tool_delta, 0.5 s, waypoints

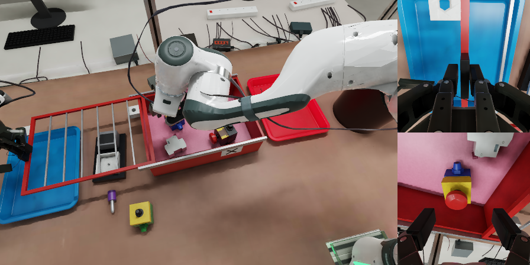R -106 639 451, -16 95 27, -84 2 -54, 82. L -580 641 291, 0 100 0, 97 0 25, 17. Camera 790, -1 88 48, 100 1 0

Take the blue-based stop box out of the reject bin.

R488487527497505499501 L500500501501500500499
